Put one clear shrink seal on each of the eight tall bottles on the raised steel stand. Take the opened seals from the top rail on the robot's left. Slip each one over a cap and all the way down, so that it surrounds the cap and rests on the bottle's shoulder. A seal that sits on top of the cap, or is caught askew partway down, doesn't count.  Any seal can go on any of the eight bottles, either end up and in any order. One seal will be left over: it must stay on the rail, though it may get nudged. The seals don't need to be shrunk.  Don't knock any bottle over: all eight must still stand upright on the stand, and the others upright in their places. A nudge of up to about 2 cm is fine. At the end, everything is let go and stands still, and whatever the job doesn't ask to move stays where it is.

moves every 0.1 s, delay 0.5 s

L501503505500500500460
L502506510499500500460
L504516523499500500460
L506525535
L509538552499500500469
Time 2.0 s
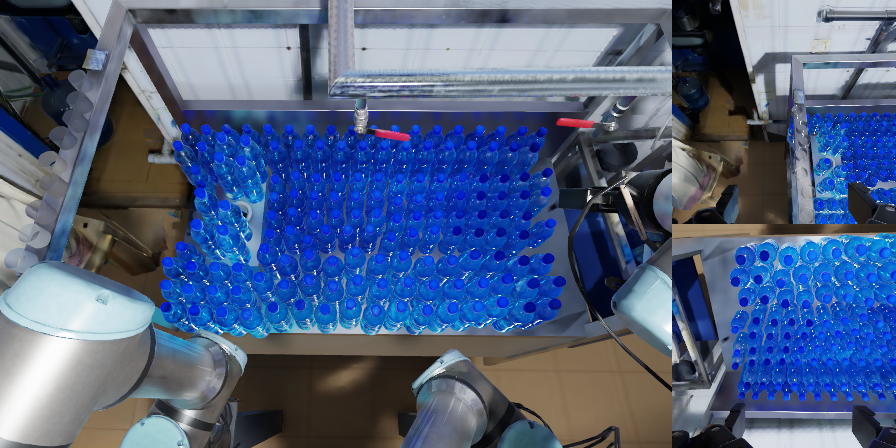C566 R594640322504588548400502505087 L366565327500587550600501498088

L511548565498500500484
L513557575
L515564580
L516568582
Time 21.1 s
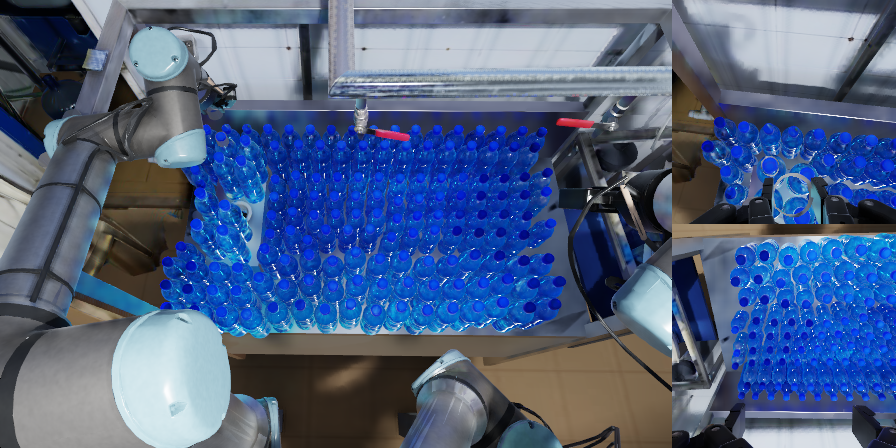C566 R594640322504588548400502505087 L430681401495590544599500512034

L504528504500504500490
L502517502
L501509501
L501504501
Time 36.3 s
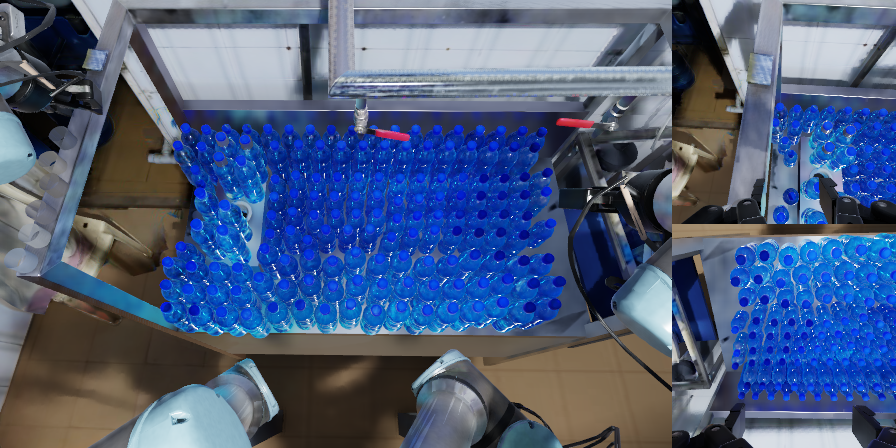C566 R594640322504588548400502505087 L389635363498590543600500504047

L497502499
hold
hold
hold
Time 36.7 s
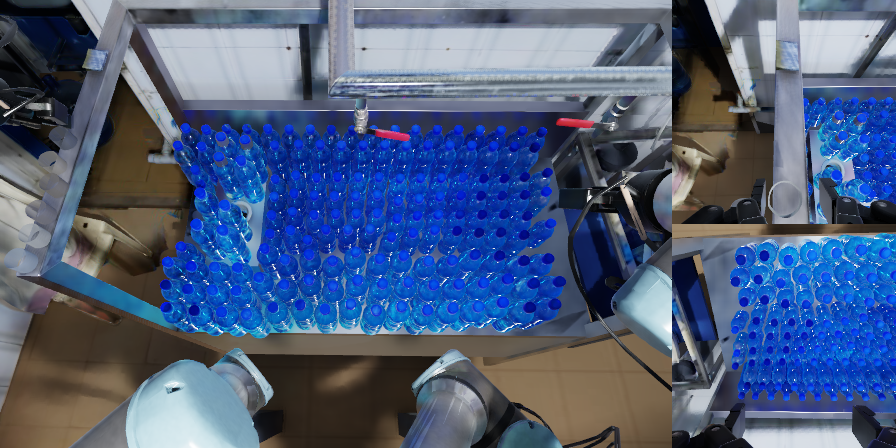C566 R594640322504588548400502505087 L378637358500590544600500499047

hold
L500504500
L501508500
L501515500
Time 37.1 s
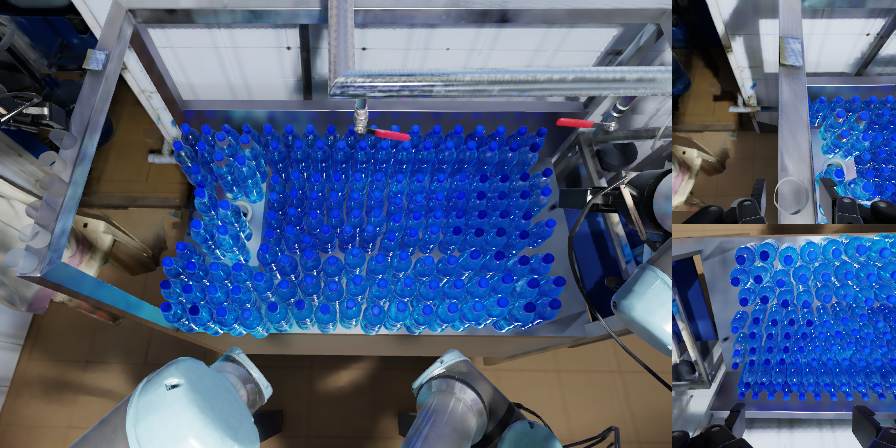C566 R594640322504588548400502505087 L377638358501590544600500499047

L501521500
L501523500
L501522500
L500516500500500500460
L500510500500500500460
L500505500500500500460
L500502500
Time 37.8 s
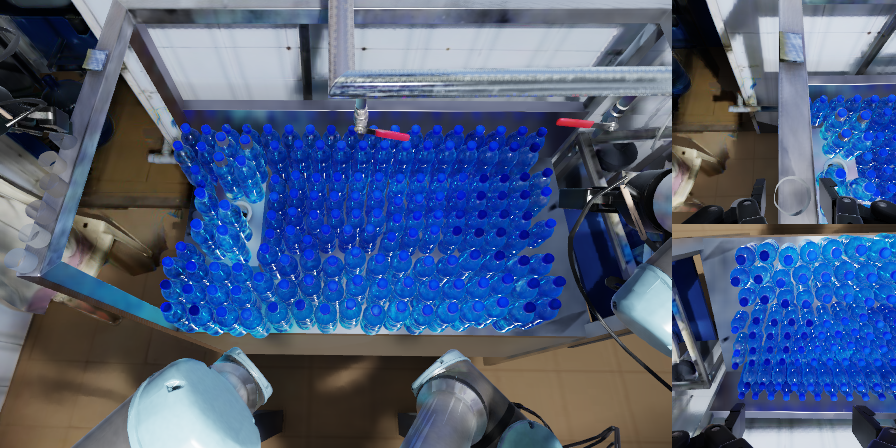C566 R594640322504588548400502505087 L377641358500590544600500499047

L501501500500500500463
L501501500500500500466
L501500500500500500466
L501494500500500500466
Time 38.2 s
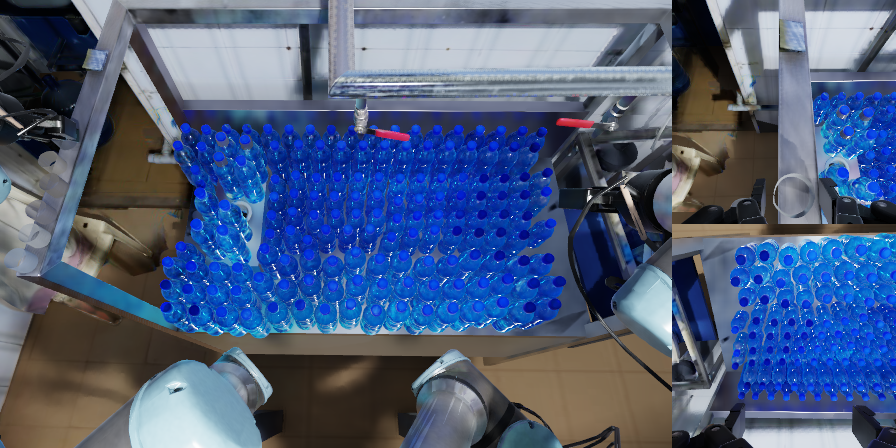C566 R594640322504588548400502505087 L377646358500590544600500499042

L501488500
L504475501
L508462503500501500490
L525461510500503500490
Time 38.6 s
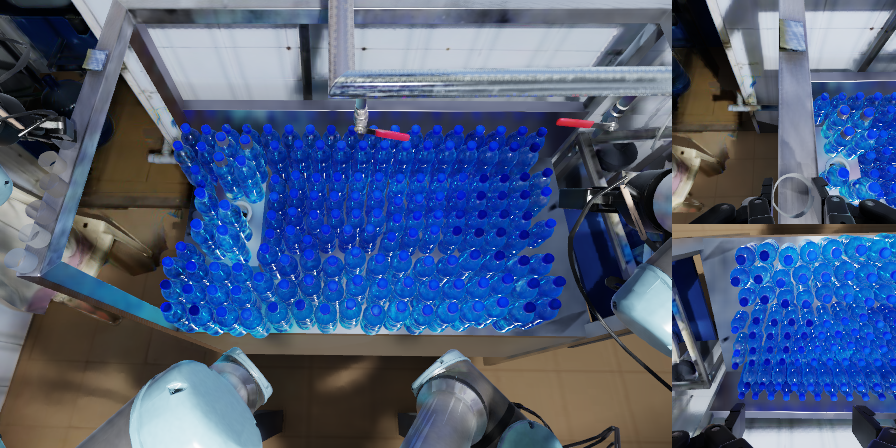C566 R594640322504588548400502505087 L377646358500590544600500499035

L542462516500504500490
L562480524500502500490
L577498530500500500490
L582522534500496500490
L584540535500494500490
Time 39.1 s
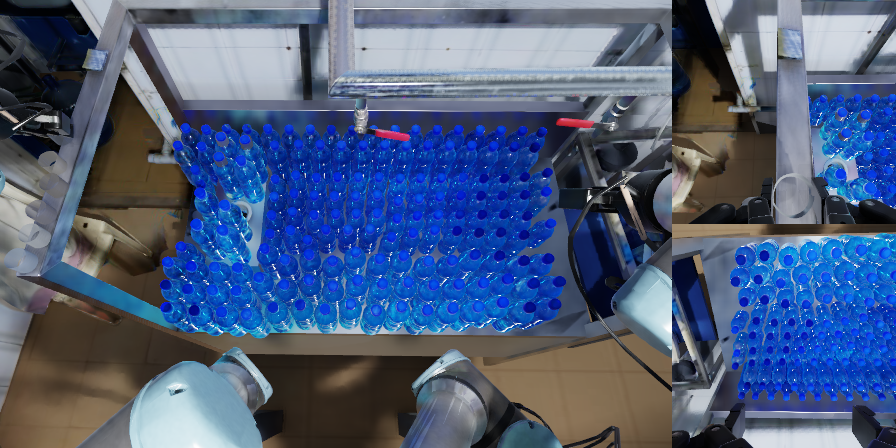C566 R594640322504588548400502505087 L378641358500590544600500498035

L579559535499492500490
L574571534500491500490
L567580533500490500490
L562587532500491500490
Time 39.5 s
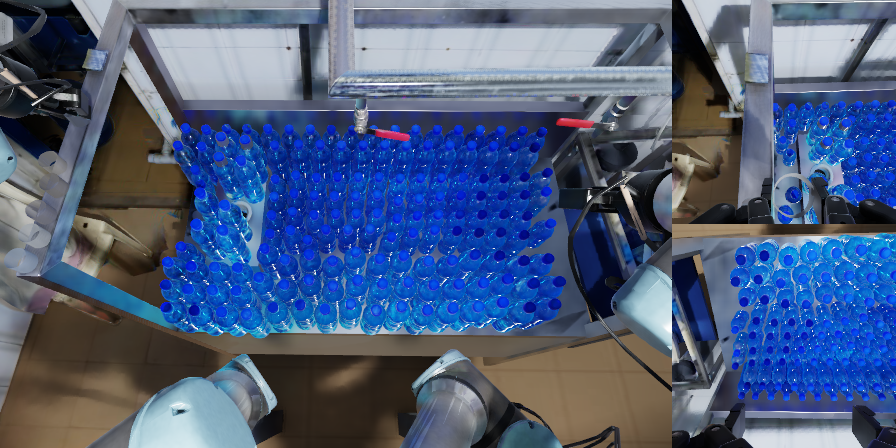C566 R594640322504588548400502505087 L391636363501590544600500497035

L556591532500492500490
L552595532500493500490
L546597532500496500490
L542599533500499500490
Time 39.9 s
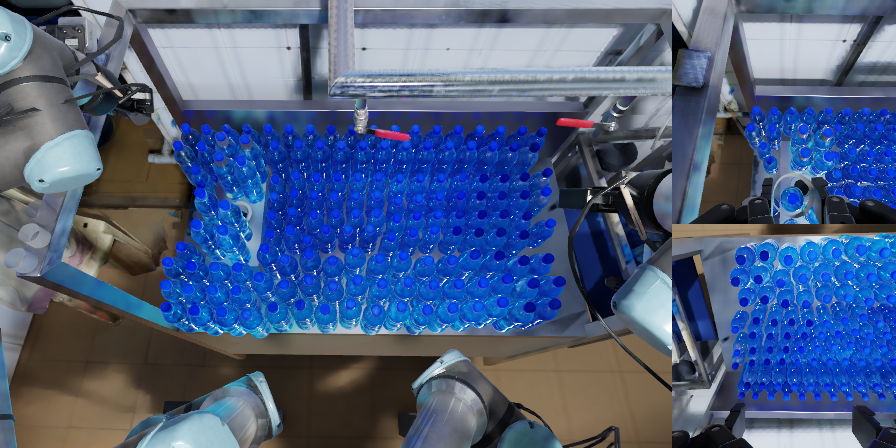C566 R594640322504588548400502505087 L410648372499590544600500502035

L536598533500504500490
L531596534500507500490
L523586529500510500490
L517576525500511500490
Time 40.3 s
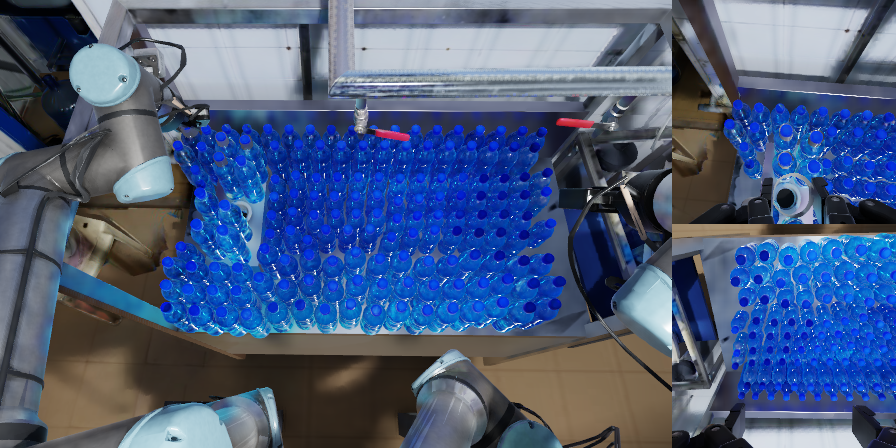C566 R594640322504588548400502505087 L423669380496590544600500509035

L511559517500509500490
L506545511500507500490
L504529506500504500490
L502518504
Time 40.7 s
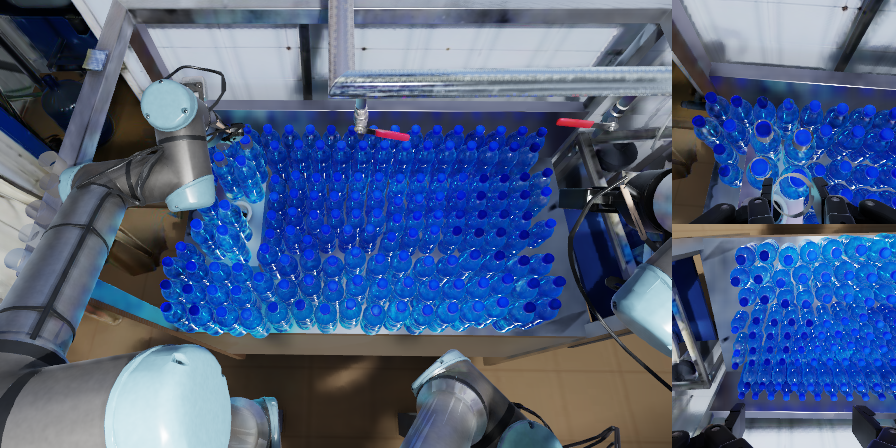C566 R594640322504588548400502505087 L432692388496590544600500508035

L501510502
L501505501
L500502501
L500501500
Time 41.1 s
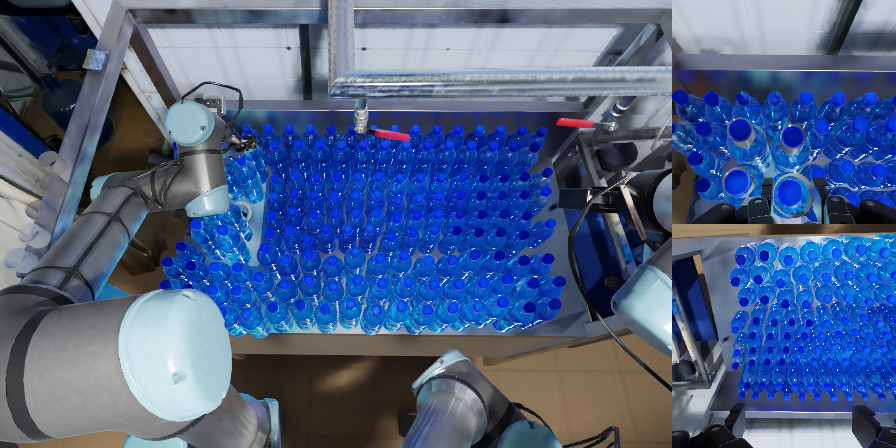C566 R594640322504588548400502505087 L435708392500590544600500500035

hold
hold
L499503500
L498506500
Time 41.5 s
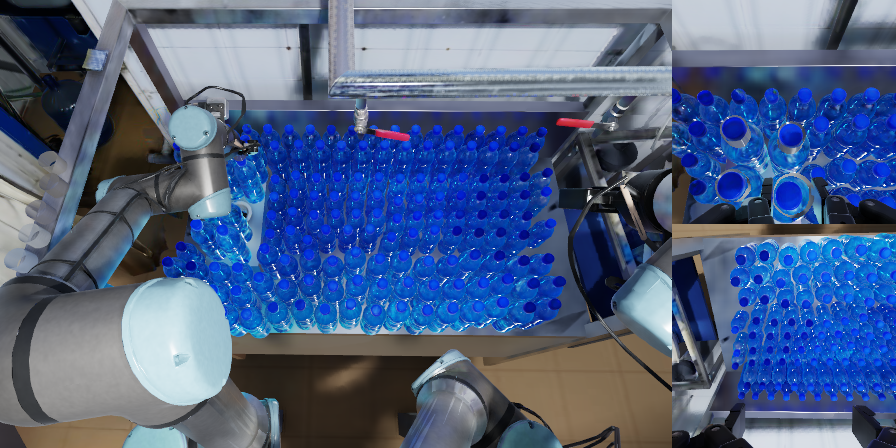C566 R594640322504588548400502505087 L436711393500590545600500499035

L499509500
L499511500
L499514500
L500516500
L500518500
L500520500
L500520501
L500519501
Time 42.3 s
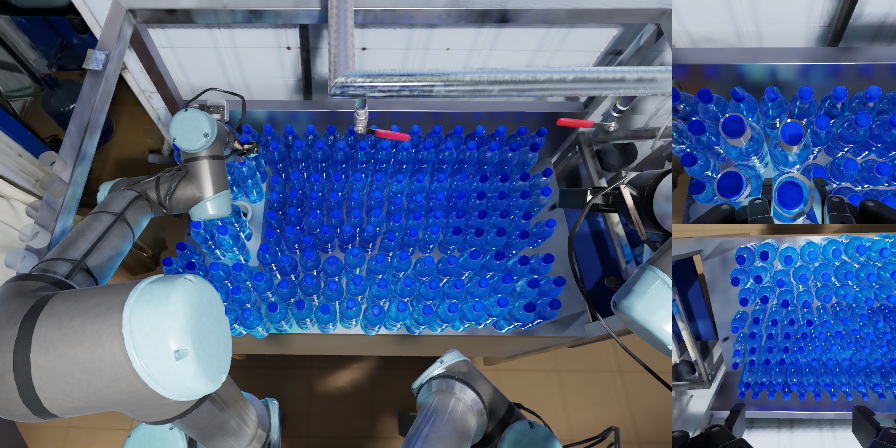C566 R594640322504588548400502505087 L435713393500590545600500499035

L500514501
L500510500
L500506500
L500503500
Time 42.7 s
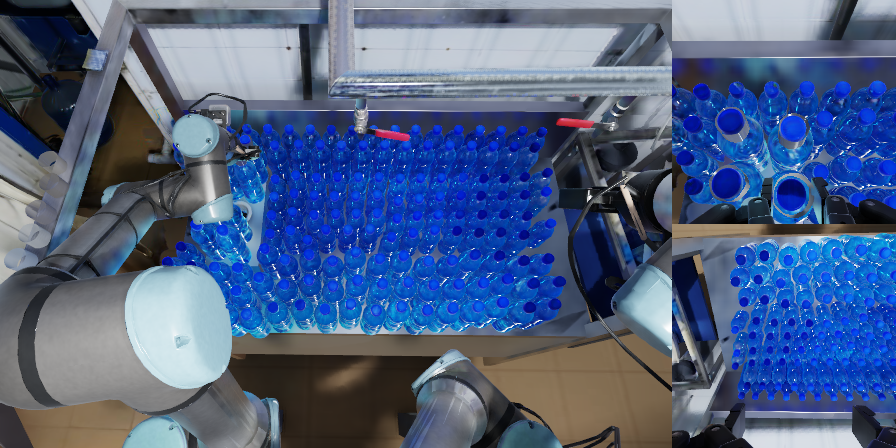C566 R594640322504588548400502505087 L435717393500590545600500499035

hold
hold
hold
L500501500499500500514
